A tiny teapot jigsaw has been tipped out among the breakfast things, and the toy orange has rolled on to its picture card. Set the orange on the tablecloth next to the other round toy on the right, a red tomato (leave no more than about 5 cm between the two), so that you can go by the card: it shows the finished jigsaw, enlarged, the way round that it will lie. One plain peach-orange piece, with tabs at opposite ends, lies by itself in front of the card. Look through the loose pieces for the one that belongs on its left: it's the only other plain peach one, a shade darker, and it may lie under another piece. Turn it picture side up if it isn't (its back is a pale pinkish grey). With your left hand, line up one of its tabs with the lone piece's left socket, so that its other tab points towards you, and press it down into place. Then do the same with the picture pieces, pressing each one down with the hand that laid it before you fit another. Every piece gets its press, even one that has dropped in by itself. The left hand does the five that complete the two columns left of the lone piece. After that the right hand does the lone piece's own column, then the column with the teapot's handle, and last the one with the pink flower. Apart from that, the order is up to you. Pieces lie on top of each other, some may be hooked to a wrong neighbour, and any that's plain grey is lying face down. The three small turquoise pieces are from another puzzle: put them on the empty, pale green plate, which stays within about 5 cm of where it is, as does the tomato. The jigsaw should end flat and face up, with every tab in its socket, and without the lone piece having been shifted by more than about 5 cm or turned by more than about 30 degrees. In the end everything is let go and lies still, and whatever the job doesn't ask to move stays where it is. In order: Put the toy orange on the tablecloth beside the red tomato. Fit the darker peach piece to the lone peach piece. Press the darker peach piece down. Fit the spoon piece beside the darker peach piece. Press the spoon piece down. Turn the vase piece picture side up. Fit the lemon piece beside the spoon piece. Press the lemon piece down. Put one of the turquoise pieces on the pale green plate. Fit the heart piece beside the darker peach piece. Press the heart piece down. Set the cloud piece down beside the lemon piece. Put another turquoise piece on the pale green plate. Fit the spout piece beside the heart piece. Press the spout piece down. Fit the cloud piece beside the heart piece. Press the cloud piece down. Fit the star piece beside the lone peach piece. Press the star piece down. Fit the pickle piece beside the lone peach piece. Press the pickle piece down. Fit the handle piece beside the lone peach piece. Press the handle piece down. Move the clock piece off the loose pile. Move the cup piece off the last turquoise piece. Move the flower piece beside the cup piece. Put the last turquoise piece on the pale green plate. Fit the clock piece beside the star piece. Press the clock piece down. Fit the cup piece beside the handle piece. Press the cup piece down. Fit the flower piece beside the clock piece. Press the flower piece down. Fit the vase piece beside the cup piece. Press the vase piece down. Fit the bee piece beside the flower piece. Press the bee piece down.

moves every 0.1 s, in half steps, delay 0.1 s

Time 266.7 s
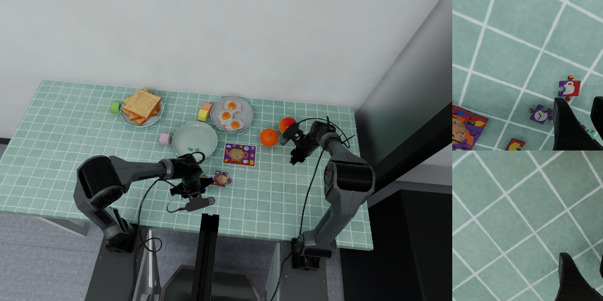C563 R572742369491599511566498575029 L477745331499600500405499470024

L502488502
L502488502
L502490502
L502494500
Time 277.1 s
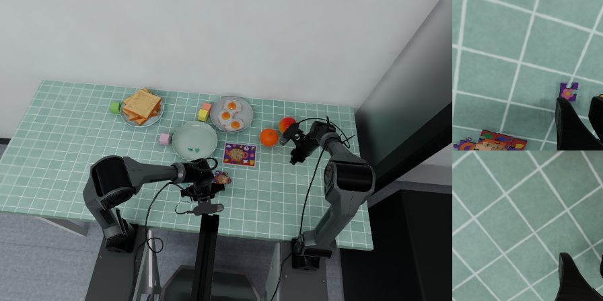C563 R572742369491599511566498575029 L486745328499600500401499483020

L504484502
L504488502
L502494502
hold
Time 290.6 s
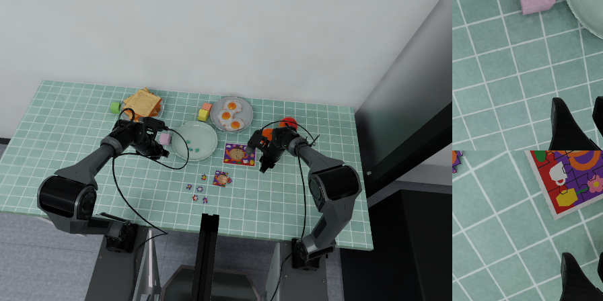C563 R541740360493600507551498586025 L439727361507598518594499467027

R442498478498490496500 L462508466514486497500
R442502480498490496500 L467510471514488497500
R433504476497488494500 L467512471514486497500
R421506474497486494500 L460514466514484497500
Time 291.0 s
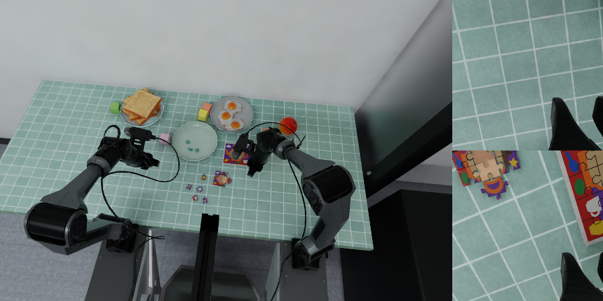C563 R530739356493600506546498589025 L432727354507596526597500476027

R438504478497490494500 L471512475512488499500
R440506478495490494500 L476518478508488499500
R433506474495490494500 L476524478506488499500
R423506471497486494500 L469530475504484500500
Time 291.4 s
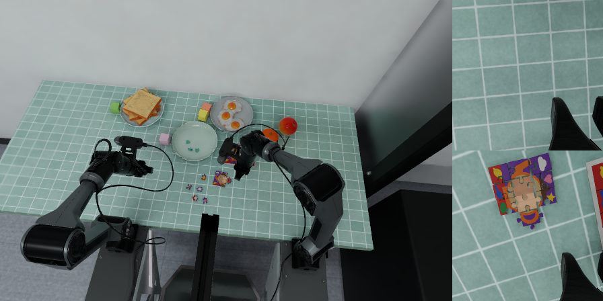C563 R518739353494600505540498592025 L427729348505595531599500484027

R442506478497490494500 L478524482502488500500
R442506478497490494500 L489514493502494500500
R435506476497490494500 L498506500
R427506475497488494500 L500504504
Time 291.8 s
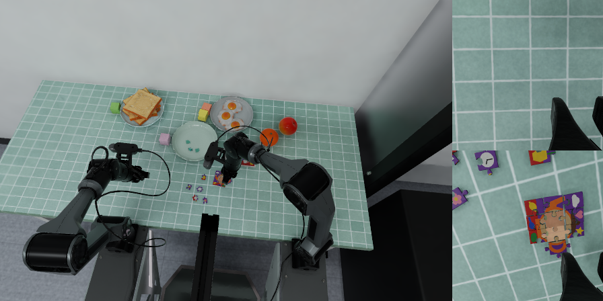C563 R507739350496600504534498594025 L424732345503595532599500489027

R421508470497486494500 L500504504
R421510470497486494500 L500506502
R433510472499488494500 L500504502
R439510476499488494500
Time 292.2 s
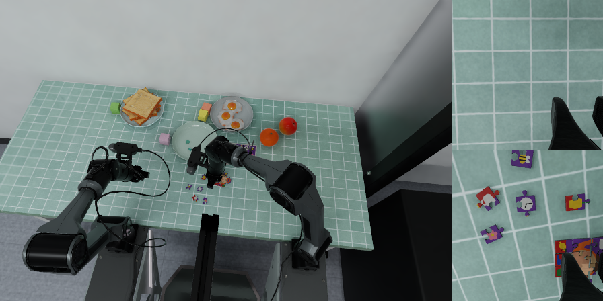C563 R494740346497600503526498596025 L423732346503594533599500490027

R446508479499490494500
R454508482499492494500
R462510484499494494500
R468510485499494494500
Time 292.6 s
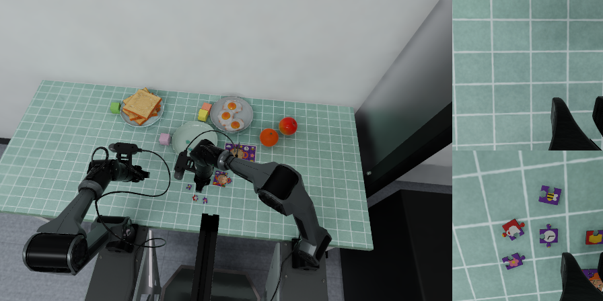C563 R485741343498600502521498598025 L424732346503594533599500490027

R475510486499494494500
R483508490499496494500
R493512491
R501516490
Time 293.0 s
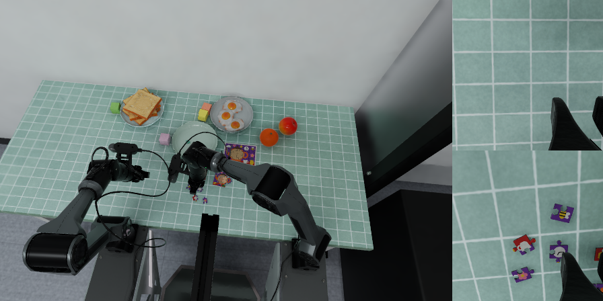C563 R480742342499600502519498598025 L424732346503594533599500490027

R505518489
R505520487
R507522487
R503518492
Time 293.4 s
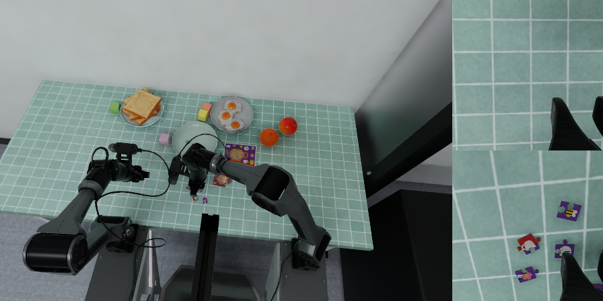C563 R481743340501600501519499598025 L424732346503594533599500490027

R501514494
R500508496
R500508496
R500508496
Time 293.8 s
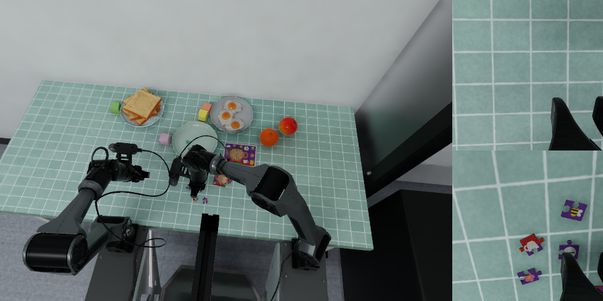C563 R481744340501600501519499598025 L424732346503594533599500490027

R500508496
R500506498
R500504498
hold
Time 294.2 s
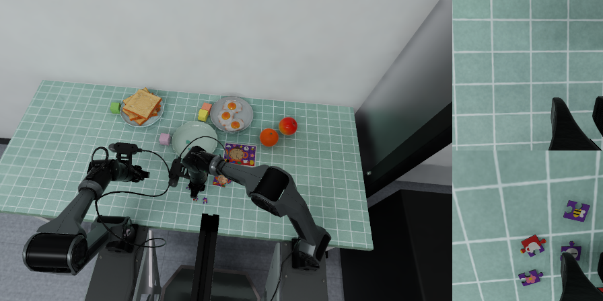C563 R481745339501600502518498598025 L424732346503594533599500490027

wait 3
R502508496
R503512494
R503514492
R503512494
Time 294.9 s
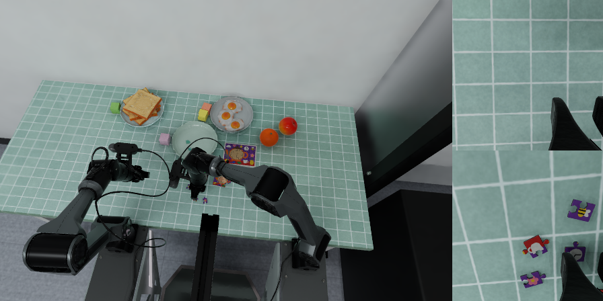C563 R482746339502600502518498598025 L424732346503594533599500490027

R501512494
R501510494
R501510494
R502506496
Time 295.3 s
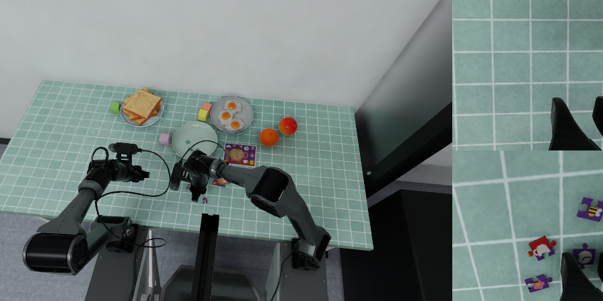C563 R482749337502600501518498598025 L424732346503594533599500490027

hold
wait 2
R500502500500502502491
R500502500500502502491
R500502498500502500494
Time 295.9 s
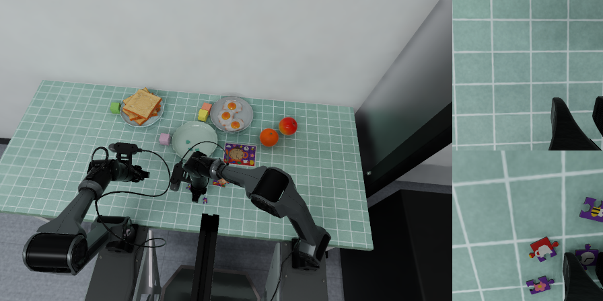C563 R482749337501600502518498598019 L424732346503594533599500490027

hold
hold
hold
R500496500
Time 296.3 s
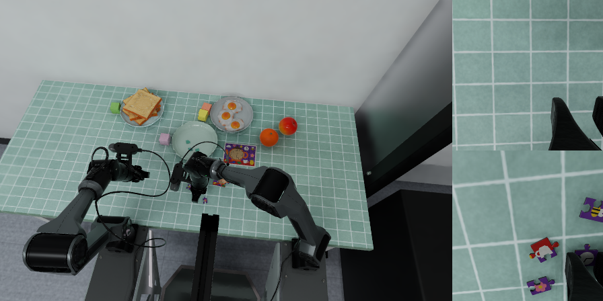C563 R482749337501600502519498598017 L424732346503594533599500490027

R502492500
R500482500
R500472500
R500460500
R498448500
R496454502
R494464505
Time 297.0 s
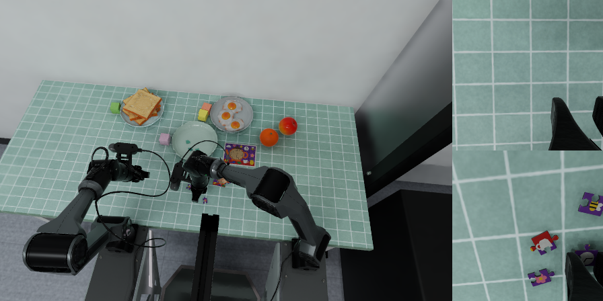C563 R483747337502600501519498598017 L424732346503594533599500490027

R494474503
R494476503
R496478502
R496478502
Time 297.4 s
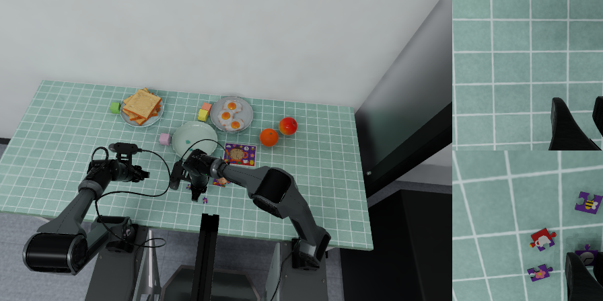C563 R483745337502600501519498598017 L424732346503594533599500490027

R496480502
R496486502
R498494500
hold
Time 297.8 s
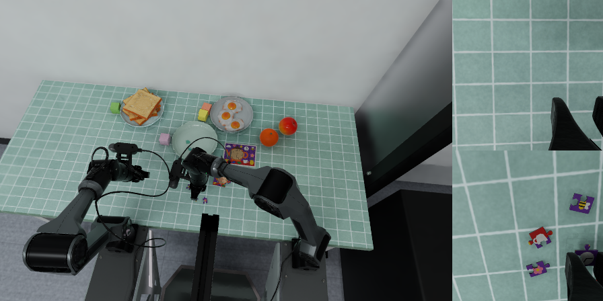C563 R482743337501600502519498598017 L424732346503594533599500490027

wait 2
R519494514
R541490526
R562490540
R577496551
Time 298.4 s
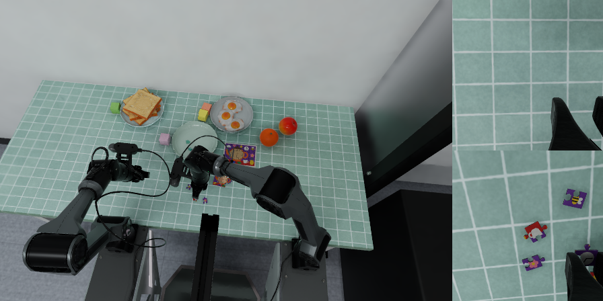C563 R484741339500600502519497598017 L424732346503594533599500490027

R577500551
R577506551
R573508549
R567510546
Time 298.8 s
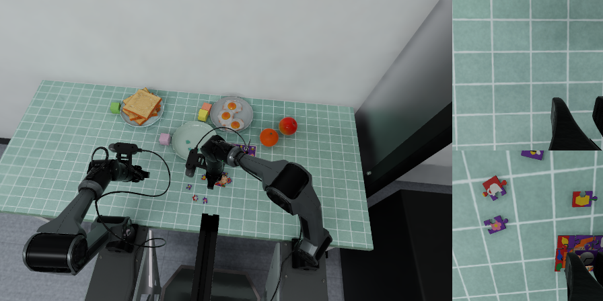C563 R497739347502600501520498598017 L424732346503594533599500490027

R550510535
R539512528
R535514525
R532514523
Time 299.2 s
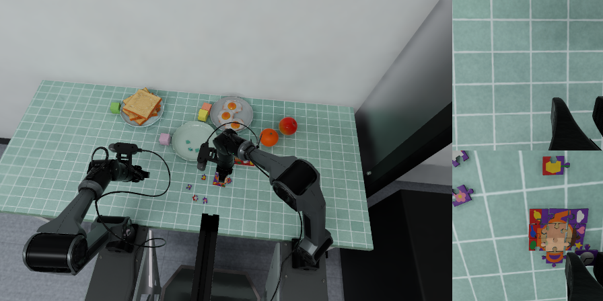C563 R505740352502600501519498598017 L424732346503594533599500490027

R528512519
R522510516
R513514507
R508518499
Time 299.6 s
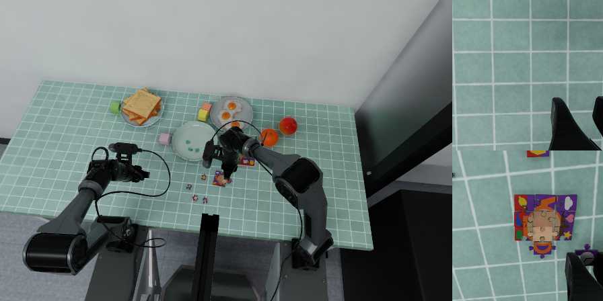C563 R509741355502600501519498598017 L424732346503594533599500490027

R506520495
R503520494
R501520494
R502516496
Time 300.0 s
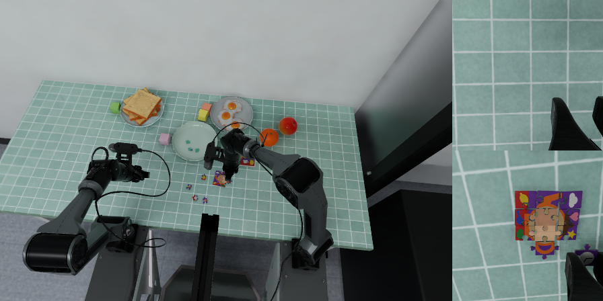C563 R510743354502600501519498598017 L424732346503594533599500490027

R500512498
R500508498
R500508498
R502508498
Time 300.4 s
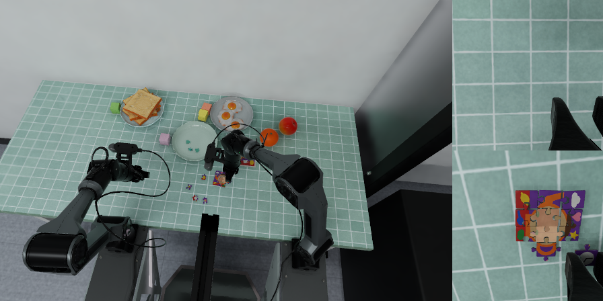C563 R510744354502600501519498598017 L424732346503594533599500490027

R502508500
R500506500
hold
hold
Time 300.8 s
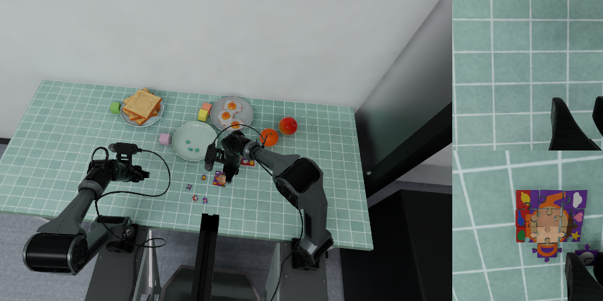C563 R510745354501600502519498598017 L424732346503594533599500490027

hold
hold
R501506494500502498500
R501510492
R501510492
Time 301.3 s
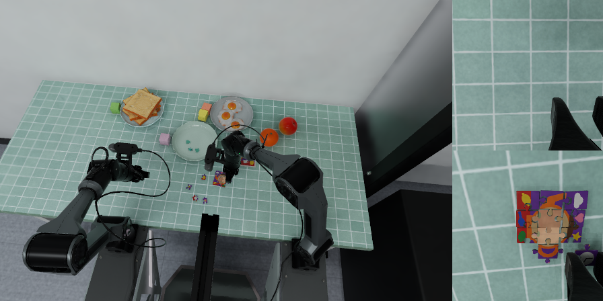C563 R510745353501600502519498598017 L424732346503594533599500490027

R501510494
R499510494
R499512494
R499512494
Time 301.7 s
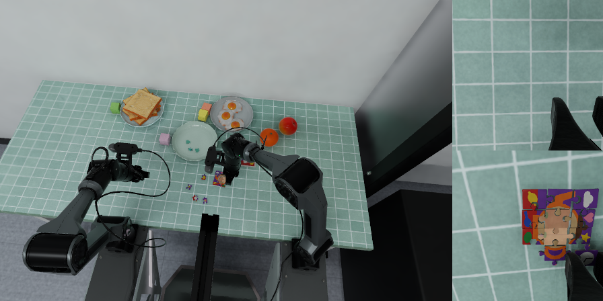C563 R510747352501600501520498598017 L424732346503594533599500490027

R502508496
R502506498
hold
hold
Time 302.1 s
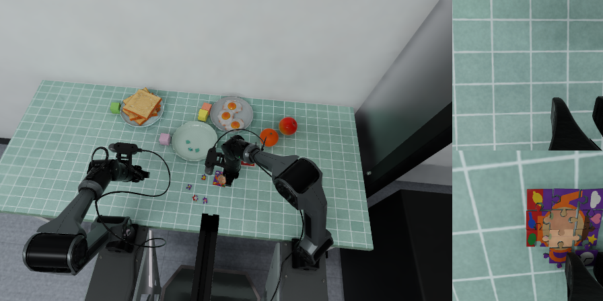C563 R510748351501600501520498598017 L424732346503594533599500490027

hold
R500502500500502500505
R500502500500502500505
hold
hold
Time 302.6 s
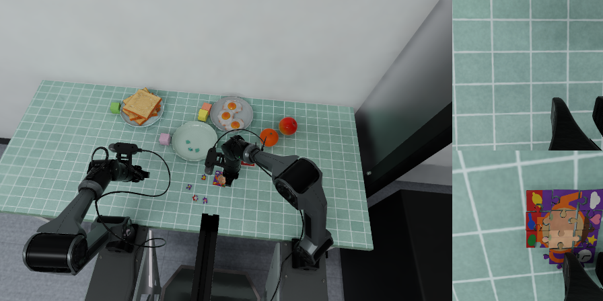C563 R510748351501600502521498598021 L424732346503594533599500490027

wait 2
R500496500
R500490500
R500486500
R500482500
R498484502
R498484502
R498486502
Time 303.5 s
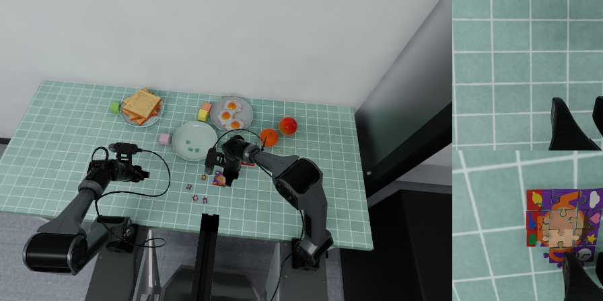C563 R510748351501600501521498598022 L424732346503594533599500490027

R498486502
R498486502
R498486502
R498490502
R498494502
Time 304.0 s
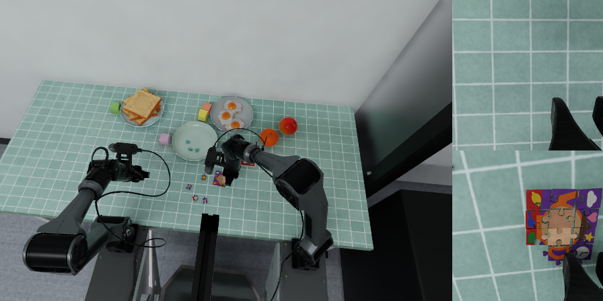C563 R510746351501600502521498598022 L424732346503594533599500490027

hold
hold
hold
hold
R502506500500500500478
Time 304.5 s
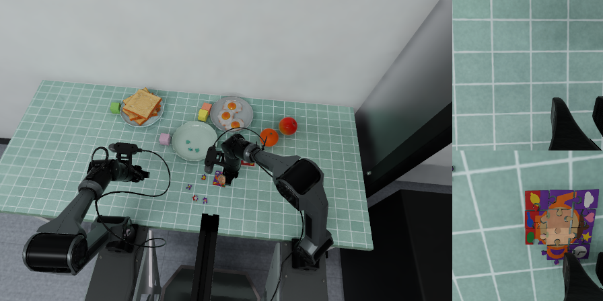C563 R510746352501600502521498598022 L424732346503594533599500490027

R502510502500500500478
R502514502500500500490
R502516502
R504520500
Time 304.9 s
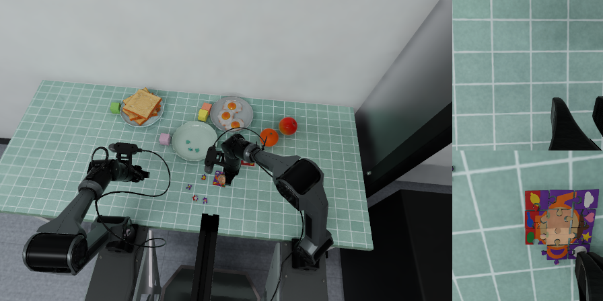C563 R510746352501600502521498598000 L424732346503594533599500490027

R502524498
R504528498
R506534495
R508536495
R506530495
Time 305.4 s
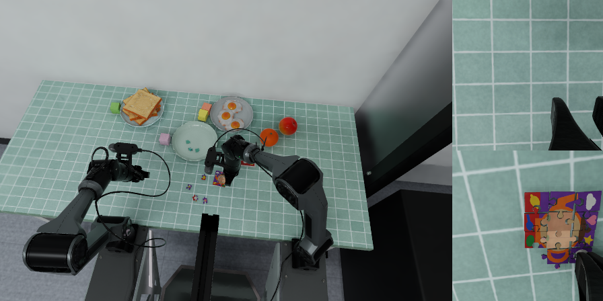C563 R510747352500600502521498598000 L424732346503594533599500490027

R506524497
R506520497
R506520497
R506520495
R504520496
R504518496
R504518498
R504518498
R504518498
R504518496
R504518496
R504518498
R504518498
R504518496
R504518496
R502508498
R500498500
R500486500
R502476500
R509460511
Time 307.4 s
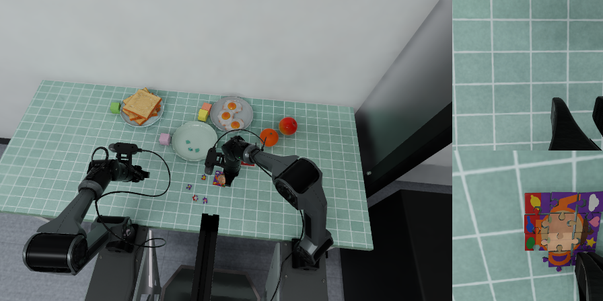C563 R510748352500600502521498598000 L424732346503594533599500490027

R518444520
R514450521
R512466515
R505480508
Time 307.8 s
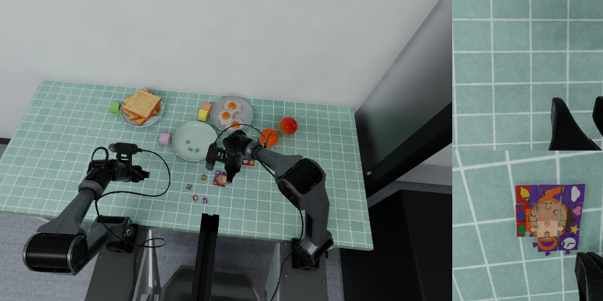C563 R511743353501600502521498598000 L424732346503594533599500490027

R502486504
R502486504
R503486506
R502488504
